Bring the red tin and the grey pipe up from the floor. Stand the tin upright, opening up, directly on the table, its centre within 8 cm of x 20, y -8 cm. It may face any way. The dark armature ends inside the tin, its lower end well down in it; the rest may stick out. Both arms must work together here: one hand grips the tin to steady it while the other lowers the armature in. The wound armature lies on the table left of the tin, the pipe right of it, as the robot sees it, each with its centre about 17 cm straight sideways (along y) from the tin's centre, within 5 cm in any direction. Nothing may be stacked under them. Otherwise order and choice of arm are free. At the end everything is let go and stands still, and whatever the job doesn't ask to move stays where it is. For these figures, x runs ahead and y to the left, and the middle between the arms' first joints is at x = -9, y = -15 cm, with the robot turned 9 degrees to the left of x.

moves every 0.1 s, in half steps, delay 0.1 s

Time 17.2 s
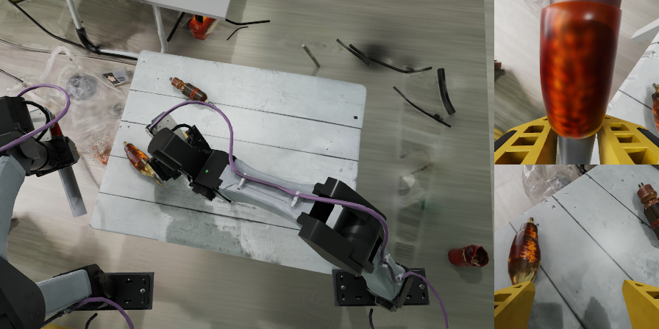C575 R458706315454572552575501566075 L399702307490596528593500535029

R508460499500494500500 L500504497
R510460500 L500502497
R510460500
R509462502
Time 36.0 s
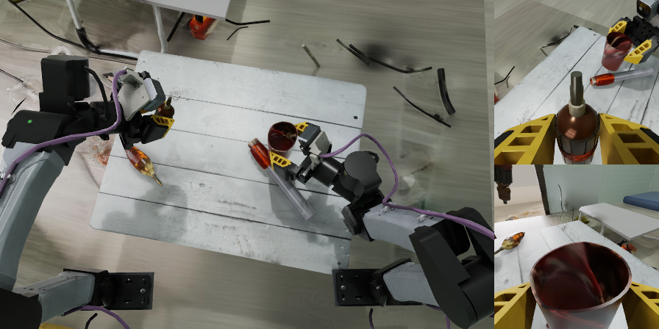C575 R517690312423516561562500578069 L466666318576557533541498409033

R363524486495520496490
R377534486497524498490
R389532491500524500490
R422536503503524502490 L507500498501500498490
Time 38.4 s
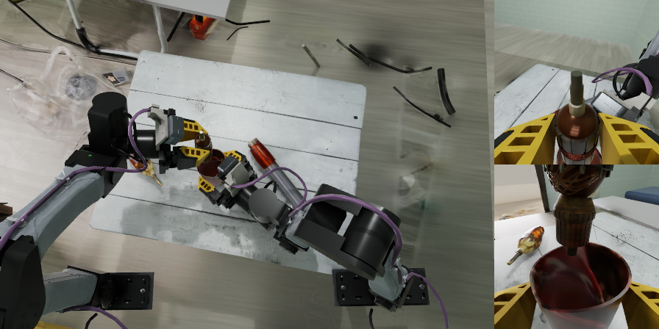C575 R482707303428517567568500573069 L484677306598520508511490401033

L505494496
L502496497
hold
hold
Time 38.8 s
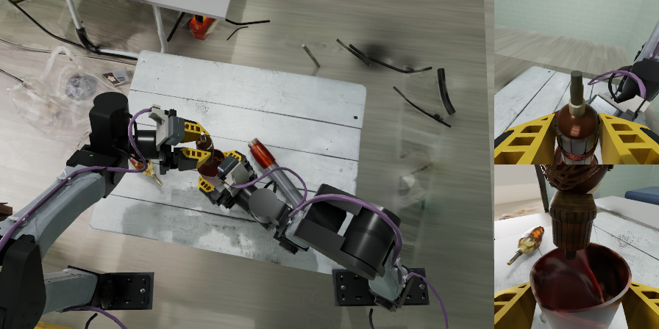C575 R482707303428517567568500573069 L484676305598519506508489401033

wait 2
L500508503
L502516504
L503538502
L502558501
L501576498
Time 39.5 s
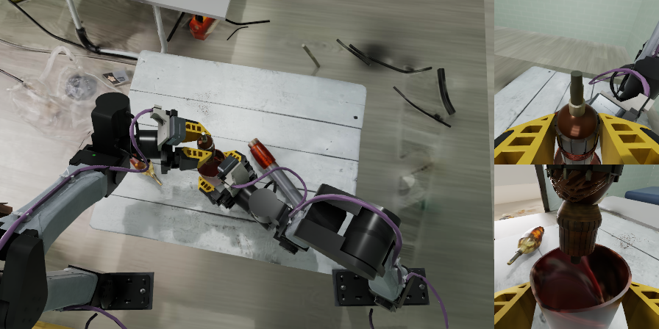C575 R482707303428517567568500573069 L485679306598518505508489401033

L500580500
L499572502
L499564502508498499490
L499548504508498499490
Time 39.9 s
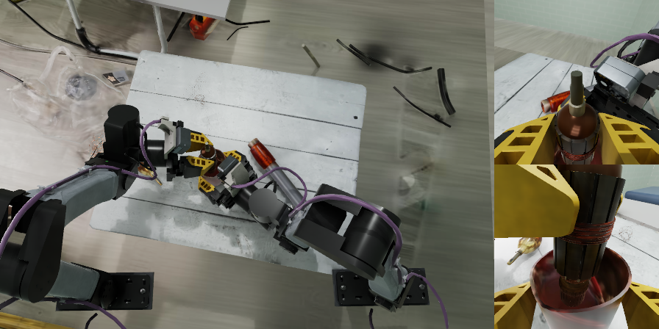C575 R482707303428517567568500573069 L485692305598519505507485401033

L499536504508498499490
L498520503506498499490
L497518498
L496520495496498502521
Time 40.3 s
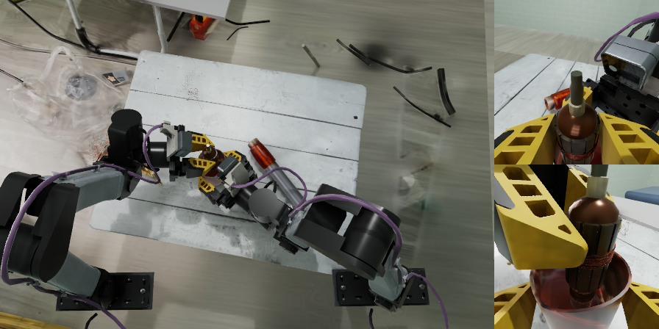C575 R482707303428517567568500573069 L485696306598518506507491401033

L496520492495498504521
L495522494493496502516
L495528494489494504500
L489524494488494506500
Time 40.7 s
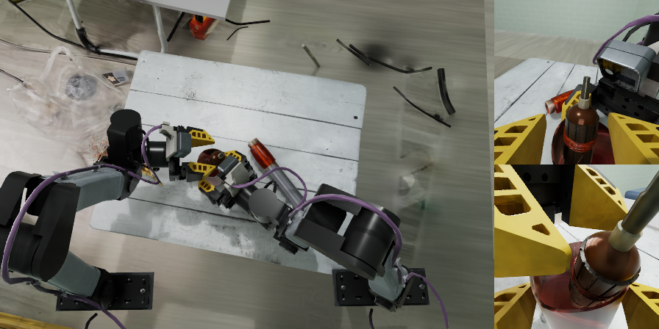C575 R482707303428517567568501573069 L485695306599516505506494400052

L486516499491494506500
R500502497500500497525 L476504502494494505500
R498502499500500497525 L466496499494494505500
R500500500501500498518 L448480498496488505500
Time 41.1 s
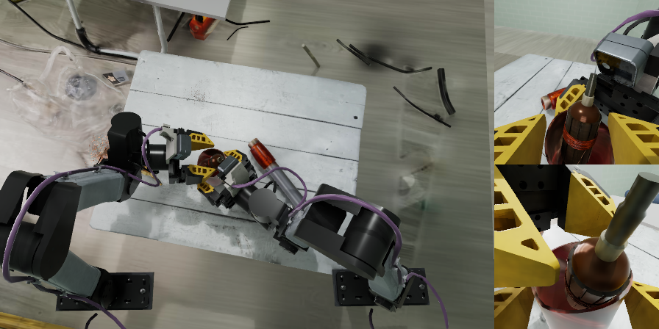C575 R482708303428518567568500573083 L484697305598517504506490401052

R500496500 L434462497500482503500
R504490495 L420452492502468504500
R510488490 L410452489502456504500
R521482479 L412460490499448504500
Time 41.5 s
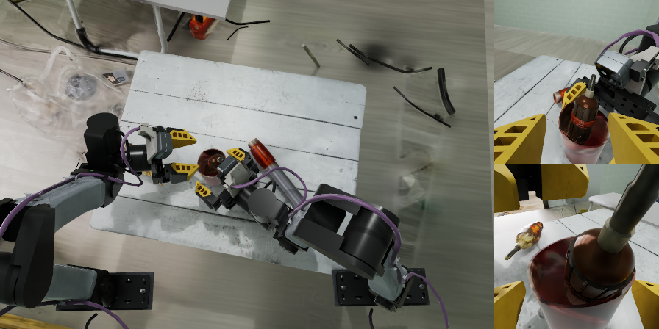C575 R482709303428520567568499573092 L475690305597517515517493402052

R534478468 L416466501496444505500
R543458457501504506500 L434480510492452504500
R544428456504510511500 L447490513489458504500
R547404458506520512500 L465504513488470503500
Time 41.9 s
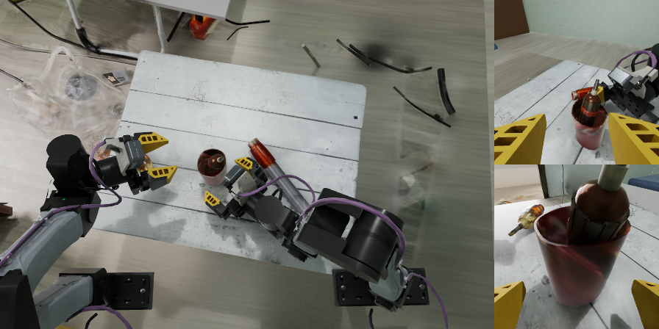C575 R488711297429526565567498574092 L464682303592515536537499407052

R553410460502528507500 L474512511486478502500
R560426465499534504500 L480516510488484503500
R567442471496538502500 L483514509490486503500
R565468481497536500500 L484514508490486503500
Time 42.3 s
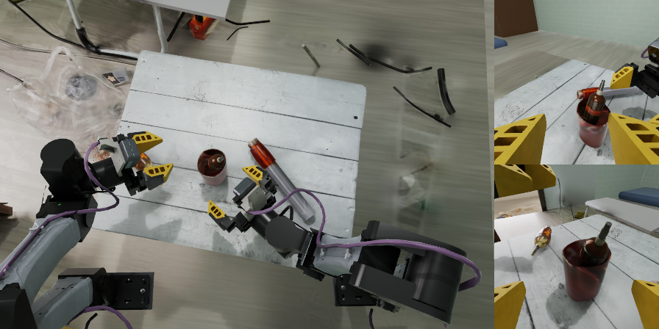C575 R492696289432519571572498569092 L462681303590516541542497409052

R563482487499532502500 L484512508492486504500
R550496498499524502500 L486510505493490502500
R538498504499518502500 L492504504496494502500
R526492505498514506500 L496504502
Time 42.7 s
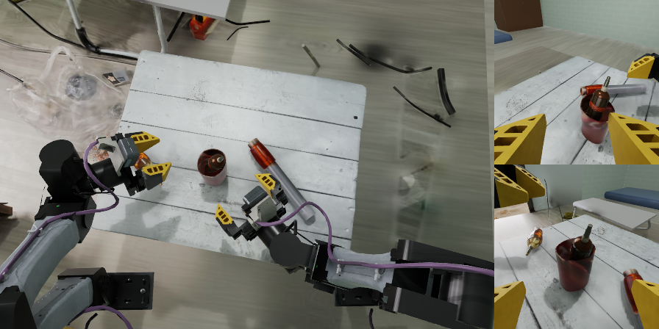C575 R497693286440520578579496562092 L460683304588518545546494412052

R520488503500510507500
R518486503498508509500
R517486501498508509500
R513488500500506507500
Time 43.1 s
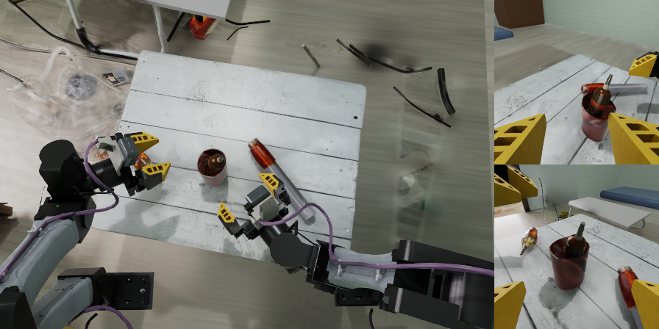C575 R499693287442519579580497559092 L460683304587519545547493412052

R507494500
hold
hold
hold
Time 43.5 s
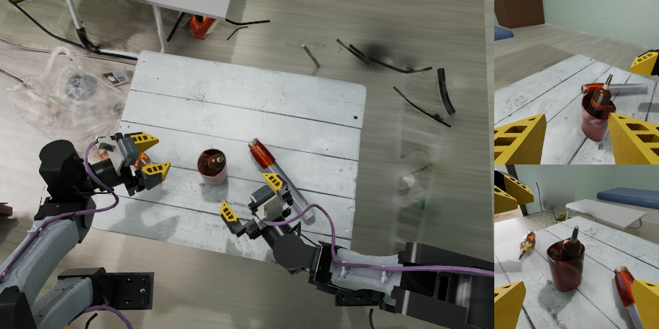C575 R500692287444518581582499557092 L460683304587519545547493412052

hold
hold
hold
hold
